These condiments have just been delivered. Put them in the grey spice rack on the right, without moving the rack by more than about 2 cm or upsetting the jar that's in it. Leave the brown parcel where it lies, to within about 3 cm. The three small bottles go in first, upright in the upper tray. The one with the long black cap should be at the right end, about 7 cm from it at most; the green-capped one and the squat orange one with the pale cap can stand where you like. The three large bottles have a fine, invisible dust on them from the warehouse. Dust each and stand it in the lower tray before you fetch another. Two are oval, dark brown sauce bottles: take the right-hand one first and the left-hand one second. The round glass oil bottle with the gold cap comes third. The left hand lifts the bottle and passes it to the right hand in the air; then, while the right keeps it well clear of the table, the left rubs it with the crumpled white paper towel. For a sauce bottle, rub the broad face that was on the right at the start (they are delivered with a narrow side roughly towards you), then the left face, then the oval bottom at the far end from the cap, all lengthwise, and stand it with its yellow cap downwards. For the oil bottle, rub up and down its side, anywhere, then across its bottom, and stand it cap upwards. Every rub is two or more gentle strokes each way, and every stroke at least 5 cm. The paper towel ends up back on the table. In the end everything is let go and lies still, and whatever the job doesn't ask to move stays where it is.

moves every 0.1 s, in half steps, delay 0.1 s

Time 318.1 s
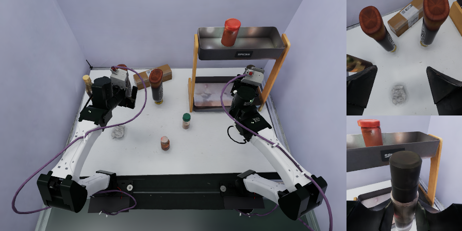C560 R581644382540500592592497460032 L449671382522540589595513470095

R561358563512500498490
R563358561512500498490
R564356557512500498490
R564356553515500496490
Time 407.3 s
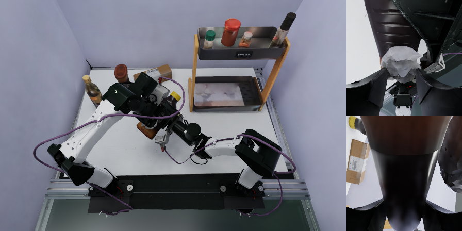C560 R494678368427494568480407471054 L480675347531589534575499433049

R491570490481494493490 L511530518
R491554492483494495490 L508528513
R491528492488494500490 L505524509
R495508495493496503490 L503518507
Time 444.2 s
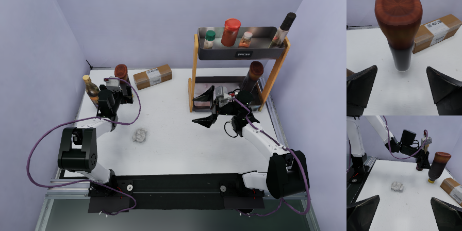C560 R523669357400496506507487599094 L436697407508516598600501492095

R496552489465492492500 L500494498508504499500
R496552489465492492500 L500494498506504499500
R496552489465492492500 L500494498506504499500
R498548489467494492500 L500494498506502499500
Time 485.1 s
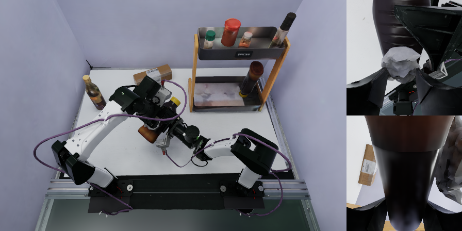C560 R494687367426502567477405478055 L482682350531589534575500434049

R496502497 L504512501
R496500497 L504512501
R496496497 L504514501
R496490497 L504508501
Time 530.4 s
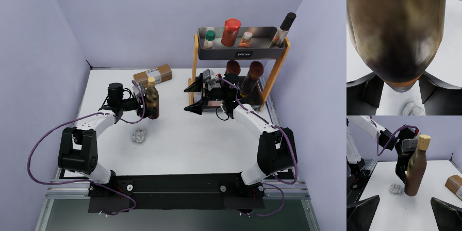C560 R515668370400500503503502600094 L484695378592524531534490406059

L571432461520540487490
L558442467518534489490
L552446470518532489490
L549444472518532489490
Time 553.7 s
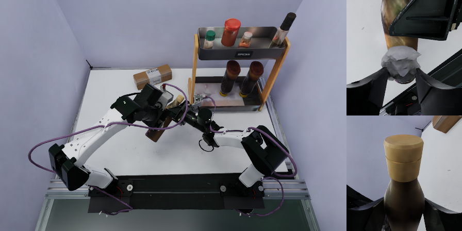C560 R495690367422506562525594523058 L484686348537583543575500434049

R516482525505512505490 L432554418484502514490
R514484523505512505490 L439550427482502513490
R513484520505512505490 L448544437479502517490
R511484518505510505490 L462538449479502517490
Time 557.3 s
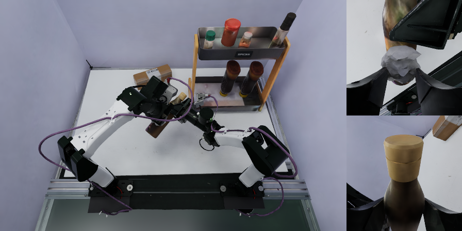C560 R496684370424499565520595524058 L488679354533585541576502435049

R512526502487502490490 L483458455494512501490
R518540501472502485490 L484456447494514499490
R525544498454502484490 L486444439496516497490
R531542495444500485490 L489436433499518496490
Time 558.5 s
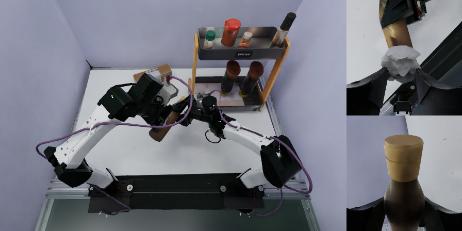C560 R501684363418534546523593472059 L490660340547579540565500424049

R549548449422494481490 L485462429496520501490
R548546441422492481490 L483464430496520501490
R549546435420492483490 L482466434496518501490
R548544429418490482490 L482466434496518501490
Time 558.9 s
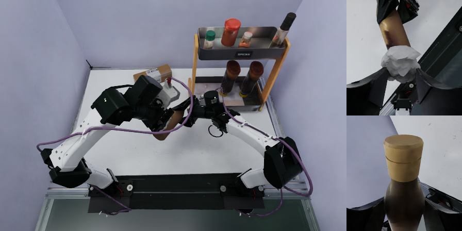C560 R504684359418547534527583451059 L492655334552577538559500419049

R549542425416490482490 L484466435496518501490
R548540421414488484490 L484470437496518501490
R546542416410488483490 L483472441496518501490
R545546412405486484490 L483476442497516504490
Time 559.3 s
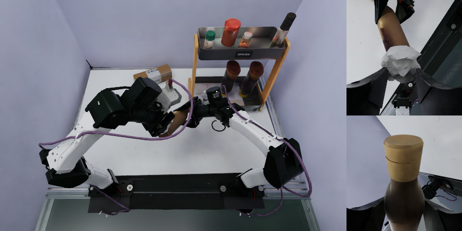C560 R508681355419554520530569434059 L494650329557574535553500415049

R543550410401486484490 L485476445497516504490
R544548408399486483490 L486478447497516504490
R544540406399486485490 L487486455497514504490
R542530404398486489490 L488492462497512506490
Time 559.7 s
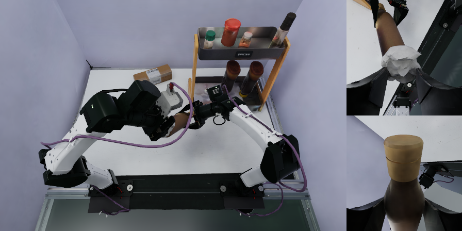C560 R510683350421561502535548419059 L496645323562571533546500411049

R538524403402486492490 L493502466495512507490
R536518405404486494490 L499504471497510506490
R530514414417486497490 L501510480497508508490
R528508426431490499490 L502516488497506508490
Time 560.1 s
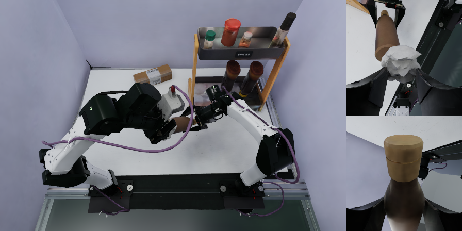C560 R512685345423563485538525411059 L497645320564571530542500409049

R525504433443492501490 L503518494497504508490
R524500439449492502490 L505524497495504507490
R524500441451492502490 L505524497495504507490
R524500443451494502490 L507524497497504508490
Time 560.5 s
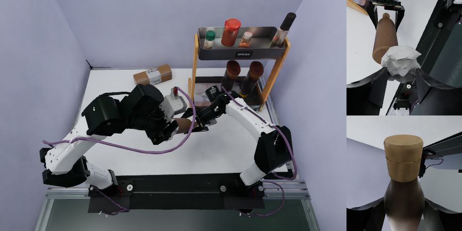C560 R513685344424562481539521411059 L499646321564571530542500409049

R521500445453494500490 L501518496497502508490
R517498444458496499490 L497512493497502508490
R515496446462496498490 L493510493497502508490
R512496449464496496490 L491510490495502507490
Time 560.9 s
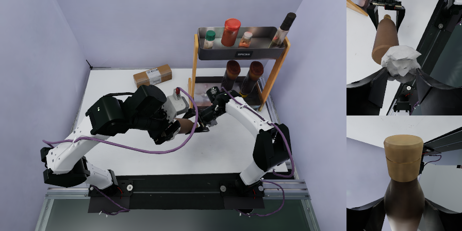C560 R514685343422558477540518410059 L500647321564570530542500409049

R513500456466498494490 L491510490495504507490
R512506462471500491490 L491512490495504507490
R511508469475500490490 L491512490497502508490
R510510475480502489490 L491510492497502508490
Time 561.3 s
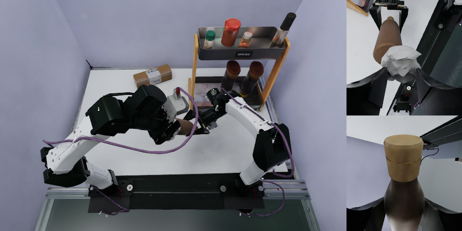C560 R514685340422556471541512410059 L500647321564571530542500409049

R509506483485502491490 L491510492497502508490
R506506487489502492490 L493508495497502506490
R505504493493500495490 L497502495
R503502496 L499496496
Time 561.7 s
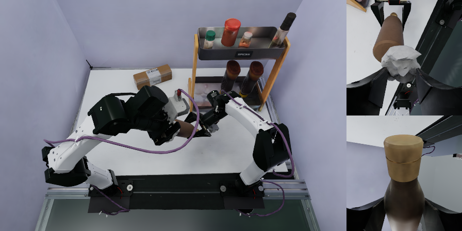C560 R515685337423556468542505409059 L499649321561574528542500409049

L500494498
L500494498
R499502504 L502492498
R499502504 L502494498
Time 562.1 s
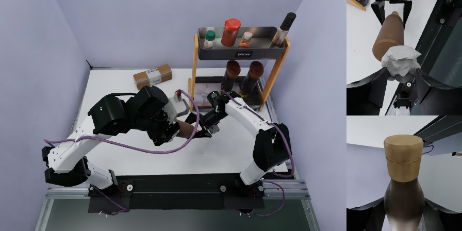C560 R515685337424556467542503409059 L499649321561574528541500409049

R499502504 L502494498
R499502504
R499502504
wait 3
L509508506
L517518509
L526528512
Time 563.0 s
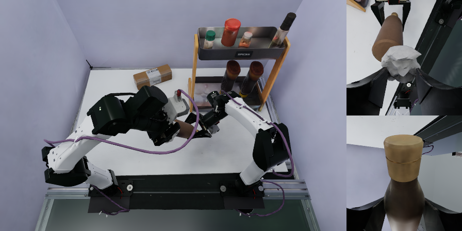C560 R515686337424556467542503409059 L499649320562573528541500409049

L532536515
L520526528500494498490
L508514538500488498490
R498494502 L495506556503482496490
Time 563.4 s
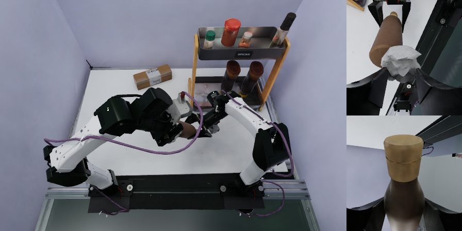C560 R516686337424557468541503409059 L502652322561574527541500409049

R498492500 L482506570502476498490
R498492500 L472508581502470498490
R498492498 L466510584504468501490
R498492498 L468510572504472503490
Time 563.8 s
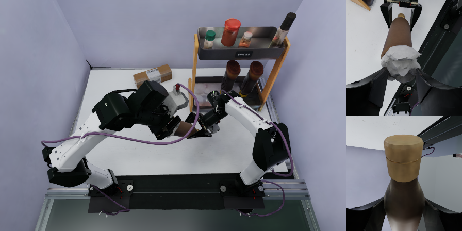C560 R516686338424557468541503409059 L499652330560573533550498414049

R499492496 L470512562502476502490
R499494496 L478514545501482504490
R499494496 L484514536501486504490
R499496494 L505514509501498504490
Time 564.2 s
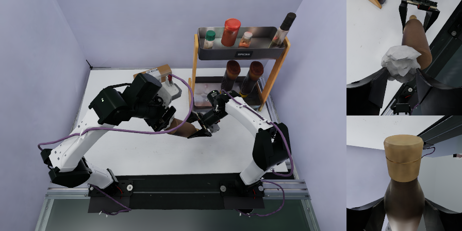C560 R516686338424557469541504409059 L495652335557573538557498418049

R499496496 L518514491501506504490
R501496496 L532514467501516504490
R501496496 L543514446501524504490
R501496496 L550514431500530502490
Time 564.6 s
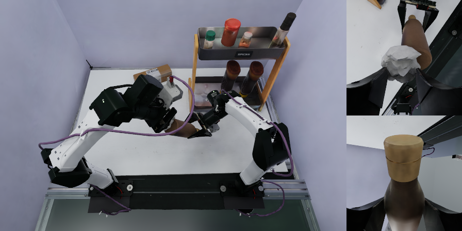C560 R516686338424557469542506410059 L497651332558572537553500415049

R498496498494504499490 L552516421498534502490
R498496498494504499490 L539516434497528504490
R500496498 L531516450499520504490
R500496498 L521516469499512504490
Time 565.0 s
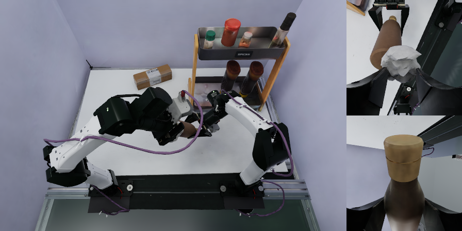C560 R516686338424557468541505409059 L504651320564572526538500407049

R501496496 L515516484499508504490
L501516516499494504490
L491516541499486504490
R500504498 L479516565499476504490
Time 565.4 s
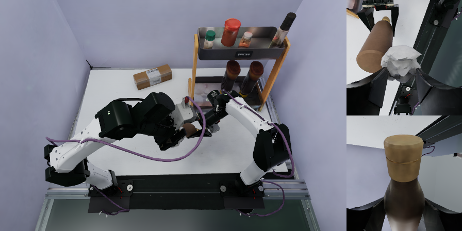C560 R516685338424557469540504408059 L505651317565572524535500406049

R500506498 L468516586499468504490
R500506498 L457518602501460504490
R501506496508494503490 L444518616505452509490
R499506492511490506490 L438520617508450511490
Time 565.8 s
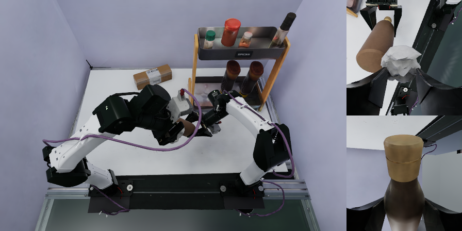C560 R516685339424557469536497407059 L504650321567571522538492408049

R500506488515486507490 L434524619514450516490
R498504486519482509490 L435524609517454519490
R498502489511488506490 L458524568509470518490
R502502500504496503490 L491524517504492513490
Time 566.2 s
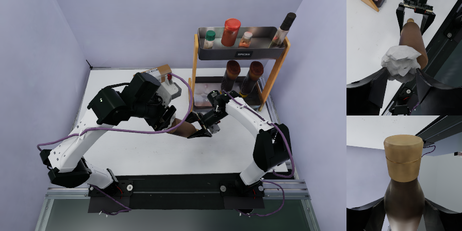C560 R516685338424557468540503408059 L496650335560571537556495417049

L509524493504504513490
L523524469502514511490
R499502504 L535524449502522511490
R499502506494506499490 L544524432499528508490
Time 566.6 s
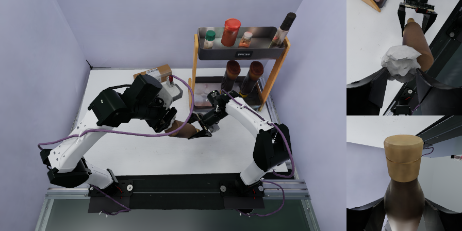C560 R516685337424557468544508410059 L498650332560570538553500415049

R497502506490508496490 L548526421497532508490
R497502506490506496490 L537526433497528508490
R499502506494506497490 L529526446497522508490
R499502504 L519526469497512508490
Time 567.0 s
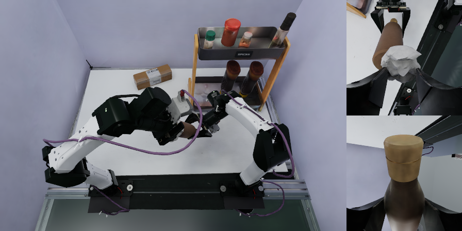C560 R516685337424557468542505409059 L504650321565571528539500408049

R499502504 L513526484497508508490
L500526512497496508490
R502504502 L490524537497486508490
L477524563497476508490
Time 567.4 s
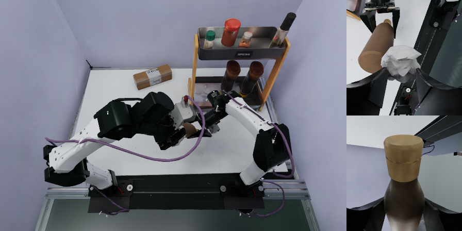C560 R515685338424556468540503408059 L505650318566571525535500406049

R502504500 L466522582497468508490
R502504498 L455522598499462508490
R501502492506494501490 L443524610502454511490
R499500492506492501490 L446524596502460511490
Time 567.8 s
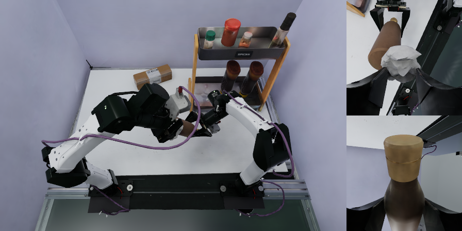C560 R516686338423556469539503408059 L500650328563571532548497412049

R499500494 L456522572500468510490
R501500496 L470522548498478510490
L478522535499484508490
L493522515499494508490
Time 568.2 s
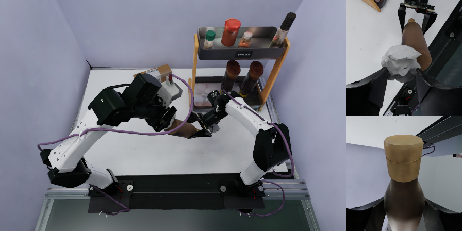C560 R516686338424556468541505409059 L496650335559571538556498417049

L504522499499500508490
L518522479499508508490
L524522467499514508490
R499500504 L523522469499512508490
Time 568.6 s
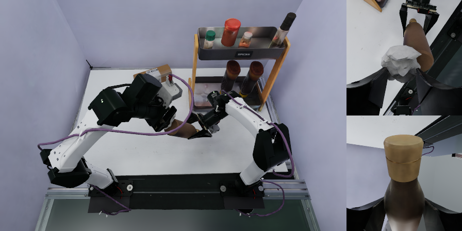C560 R516686337424557468543505410059 L497650334559571539555500416049

R497498506 L524522465497514508490
R497496506 L519522471497512508490
R497496506 L516522474497510508490
R499496506 L516522478497508508490
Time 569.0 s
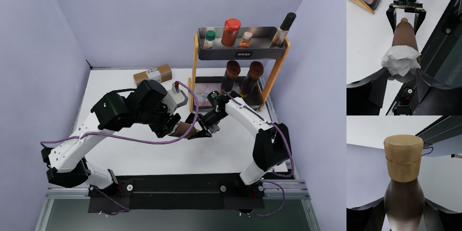C560 R516686337424557468542505410059 L500651329562571534548500413049

R499496504 L511522484497506508490
R499496504 L511522486497506508490
L511522484495506507490
L511522482495508505490
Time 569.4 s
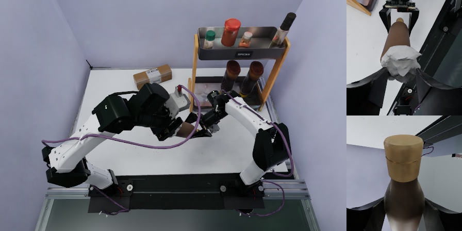C560 R516686337424557468542504409059 L502651326563571532545501411049

L513522480495508505490
L511522484495508505490
L508522487495506507490
L508522491495504505490
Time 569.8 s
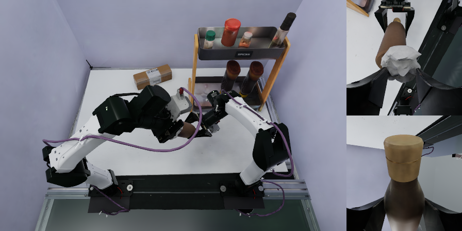C560 R516686338424557468542504409059 L503651324563571531543501410049

L507522493495502505490
L505522493495502505490
L505522495495502505490
L505522495495502505490
L505520497495502505490
L505516497495502505490
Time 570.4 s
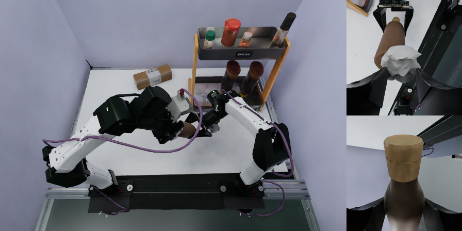C560 R516686338425558468542504409059 L503651324563571530542501409049

R498494500 L507514497
R498494500 L507512497
R498494500 L507512497
R498494500 L506512499
R498494500 L506512499
R498494498 L504512499
R498494498 L505512497
R498494500 L505512497
R498496500 L507512497
R498496498 L504512499
R498494498 L494492489
R498496498 L483472481497504504490
R503500505506500501490 L473470479495502505490
R510506512514500498490 L461468481495498503490
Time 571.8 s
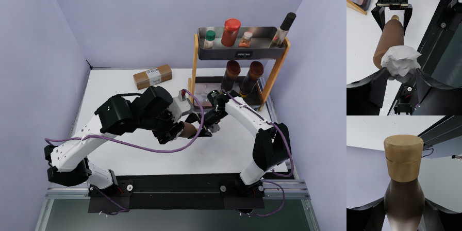C560 R516686338425558468541504409059 L503651322562574528540500409049

R519512519528498492490 L447478491495492503490
R528520525541496486490 L439482502497486504490
R537524532554494481490 L439490516498482502490
R545530534565492474490 L437496524498478502490
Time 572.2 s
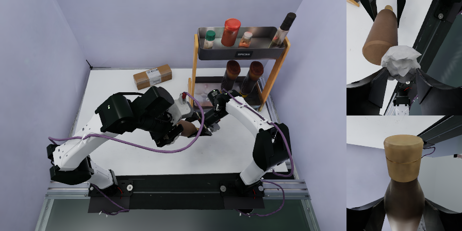C560 R516685340424558471540508409059 L500653320558578523540498408049

R551536537572492469490 L436506532498476502490
R554540539577492464490 L436512532498476502490
R558540544577492462490 L440516533500476502490
R557540546578492460490 L443518537502474502490
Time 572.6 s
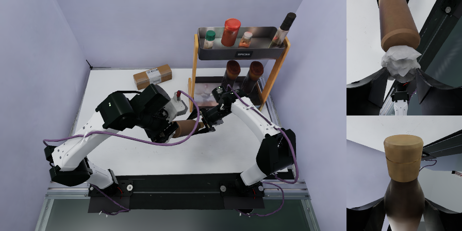C560 R521685342428568486543527414059 L493659323550584522548494412049

R559538548578492458490 L448520542504474503490
R561538551578492458490 L453522549504474501490
R564538555578494456490 L455522549504474499490
R567542562577496454490 L455520549507476497490
